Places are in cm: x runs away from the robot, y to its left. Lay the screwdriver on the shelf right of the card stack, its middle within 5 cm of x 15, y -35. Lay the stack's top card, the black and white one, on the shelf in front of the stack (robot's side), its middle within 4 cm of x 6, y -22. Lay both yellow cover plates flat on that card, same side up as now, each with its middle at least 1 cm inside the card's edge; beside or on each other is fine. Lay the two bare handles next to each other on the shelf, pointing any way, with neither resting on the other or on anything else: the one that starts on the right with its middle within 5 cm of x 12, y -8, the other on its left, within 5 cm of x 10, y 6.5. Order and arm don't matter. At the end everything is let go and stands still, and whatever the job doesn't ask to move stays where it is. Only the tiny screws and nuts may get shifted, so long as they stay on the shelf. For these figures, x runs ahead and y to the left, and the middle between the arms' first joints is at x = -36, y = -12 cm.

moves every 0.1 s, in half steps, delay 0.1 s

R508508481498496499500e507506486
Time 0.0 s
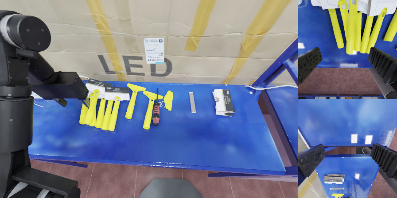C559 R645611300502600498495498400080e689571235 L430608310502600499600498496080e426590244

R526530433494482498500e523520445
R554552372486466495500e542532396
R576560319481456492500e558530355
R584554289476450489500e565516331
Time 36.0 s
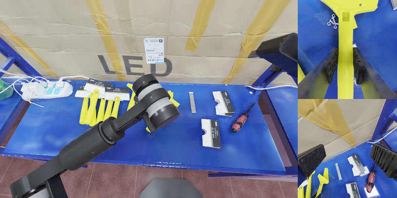C559 R590582333506573568586531460079e598590223 L511630307518596519579498438024e433591245

L536502472503532502490e497484522
L505500496
hold
hold
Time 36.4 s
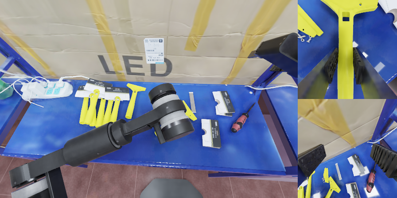C559 R590582333506573568586531460079e598590223 L521631300521596516561499421024e433588250

hold
L500508500
L500516500
L498520499e525524464
L498522499e532530454
L506520495
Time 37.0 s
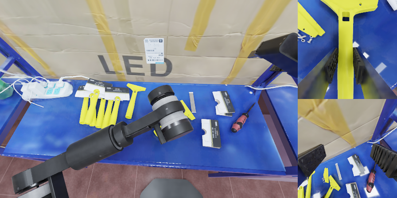C559 R590582333506573568586531460079e598590223 L520634302521596517561501421024e434590247

L503516495
L501512498e519512476
L500508500e524514473
L505504496498500499519
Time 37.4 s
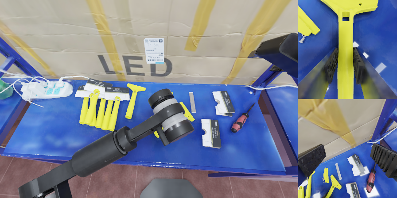C559 R590582333506573568586531460079e598590223 L520637302521596517561501421024e437592242

L502502497498500499519
L501500498498500499508
L500500500
hold
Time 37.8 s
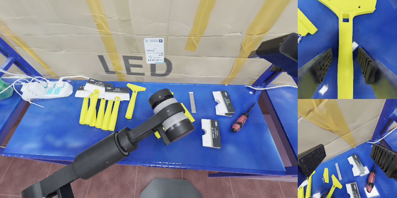C559 R590582333506573568586531460079e598590223 L520637301522596516561499421042e439593240

hold
L500496500
L500490500
L500484500
L500480500e516502494
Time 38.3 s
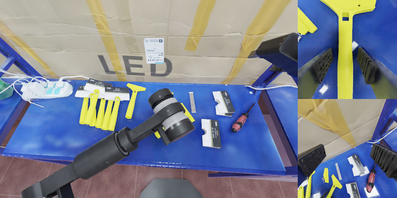C559 R590582333506573568586531460079e598590223 L520637301521597515561499421042e439593240

L502478501e517502492
L504480498
L503480499500500500538
L502478501500500500538
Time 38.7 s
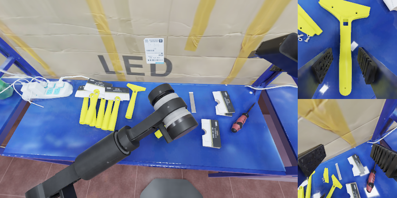C559 R590582333506573568586531460079e598590223 L520632301521597515561499421050e442593240

L501478503500484500522
L501478503499468502500
L504486498497480501500
L505496496
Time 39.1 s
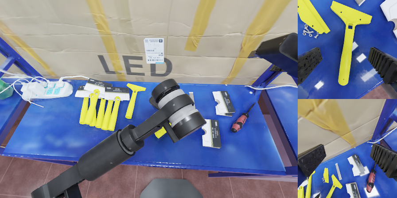C559 R590582333506573568586531460079e598590223 L520628301518597518571500430080e445593240

hold
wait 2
L499502519500492500500e505496506
L499504562501474503500e525482524
L496502604501452503500e545464543
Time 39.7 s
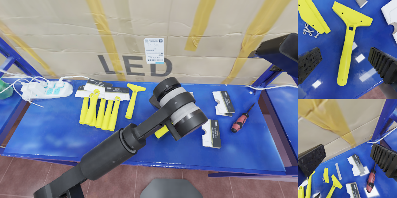C559 R590582333506573568586531460079e598590223 L520628302517597517573499432080e446593240

L494500622498440503500e558450554
L496496616494442501500e562442555
L501492590496452499500e556446546
L503492553498470499500e535464527
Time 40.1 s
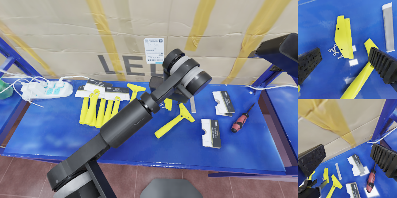C559 R590582333506573568586531460079e598590223 L518629327507598520596500471080e457583250

L504496519500490500500e515486510
L502498504
hold
hold
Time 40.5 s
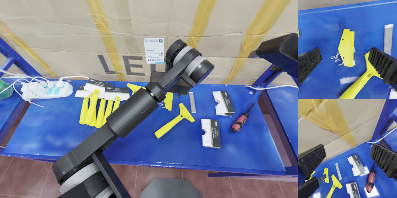C559 R590582333506573568586531460079e598590223 L518629332505598521598499480080e461579253

hold
L500510500500498500494
L499518502500498500494
L499522502500500500487e471494521
L500522500499500502487e464490528
L492520504501500503487
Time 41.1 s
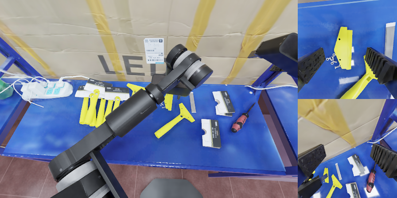C559 R590582333506573568586531460079e598590223 L519632332506598520598498481067e459579254

L495520504500500500488
L499524502500500500493e480494515
L499524502e475490519
L492518504
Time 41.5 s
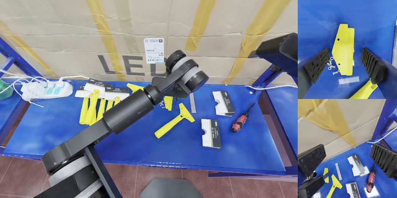C559 R590582333506573568586531460079e598590223 L519637332506598520598498481054e455578257

L494514501
L498510499
L498508499e487492513
L500508500e484490516
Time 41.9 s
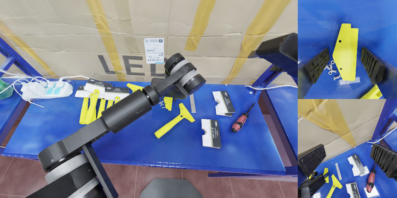C559 R590582333506573568586531460079e598590223 L519639333505598521598499481054e454578258

L495504504
L497502501499502502494
L499500502500500500494
L499500502500500500487
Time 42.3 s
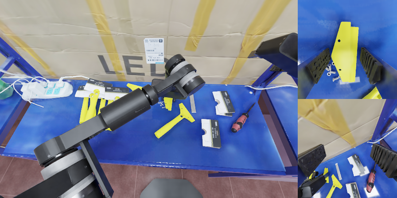C559 R590582333506573568586531460079e598590223 L519640333505598520598499481050e452576260

L499502497500500500487
L500500500500500500487
L500502500500500500487
L500500500500500500487
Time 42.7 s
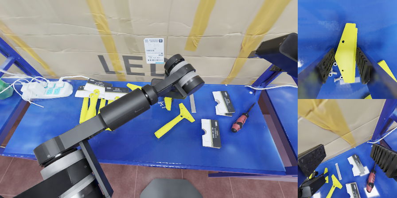C559 R590582333506573568586531460079e598590223 L518640333505598521598499481033e452576260

L501502498500500500491
L499500497500500500492
L498500499500500500494
L500500500500500500494
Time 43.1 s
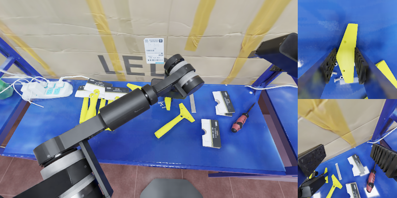C559 R590582333506573568586531460079e598590223 L518640333505598521598499481029e451576260

L501496498500500500504
L501490498
L500484500
L499480502
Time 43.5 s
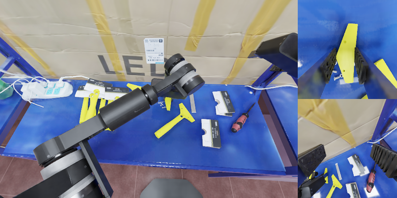C559 R590582333506573568586531460079e598590223 L518639332505598520598499481029e451576260

L500478500499504497500
L500476500499508494500
L498476503500508493500e475494512
L498478503498508492500e474492514
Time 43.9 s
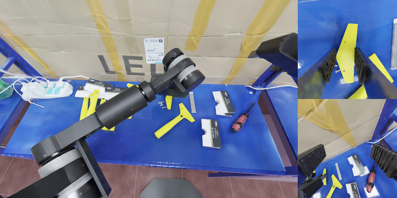C559 R590582333506573568586531460079e598590223 L519634332508598519597496477029e450576261

L495478504499510494500
L498478503499510494500
L499476502498508492500
L498476503498508492500
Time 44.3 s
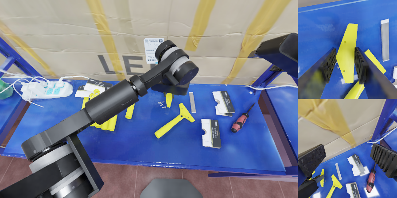C559 R590582333506573568586531460079e598590223 L519630332515597517595490470029e445575263

L498488503
L498496503
hold
hold
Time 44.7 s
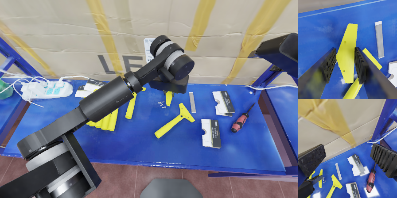C559 R590582333506573568586531460079e598590223 L519628332518597516594488467029e445575263

L526502476e516504494
L592500415498502503500e555510480
L659492349e599514461
L689472317e618512448
L669458327501502496500e611506448
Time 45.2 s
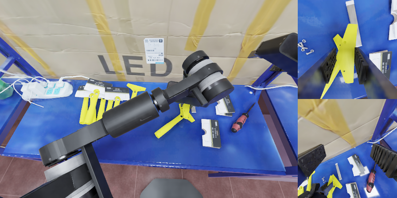C559 R590582333506573568586531460079e598590223 L535627317516598515594490468029e454576260

L615460382e576500463
L549480449e534498482
L512494489
hold
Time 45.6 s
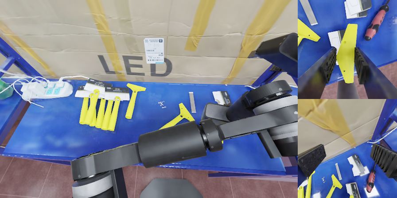C559 R590582333506573568586531460079e598590223 L560620292518597515594487467029e470577252

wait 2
L498510499
L497520501
L497524501
L497524501e508520471
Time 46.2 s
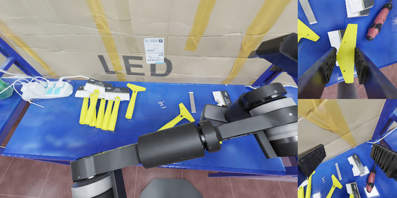C559 R590582333506573568586531460079e598590223 L559622292518597515594487468029e470578251

L498524499e510522468
L503524492
L499522497
L498522499
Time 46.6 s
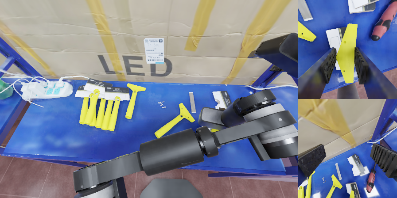C559 R590582333506573568586531460079e598590223 L559627292518597515594488468029e471581247

L498524499e503514478
L498524499e505514475
L501524496
L501522498
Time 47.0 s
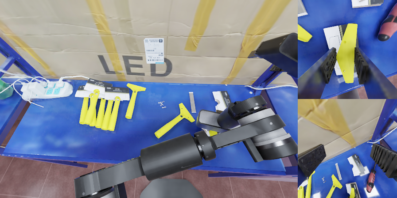C559 R590582333506573568586531460079e598590223 L559632292518597515594488468029e471583244

L500520500
L498516499
L498510499e504508483
L498508499e507508483
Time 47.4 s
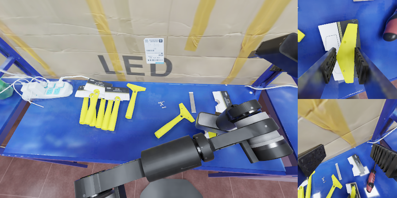C559 R590582333506573568586531460079e598590223 L559636292518597516594488468029e471583243

L503506495500500500514
L501502498500500500512
hold
hold
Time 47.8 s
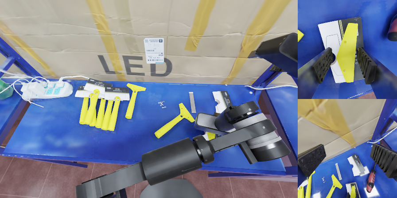C559 R590582333506573568586531460079e598590223 L558637292518597516594488468042e471584241

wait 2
L500494500
L500490500
L502484501501500498539
L502478501501500498539
L500476500500500500522
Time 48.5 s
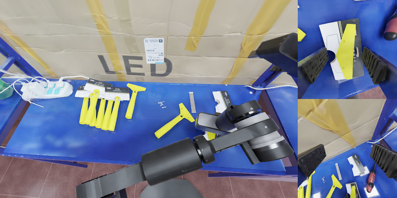C559 R590582333506573568586531460079e598590223 L559635292518597516594488468058e471584241

L500474500
L502474501
L502474501
L502484501
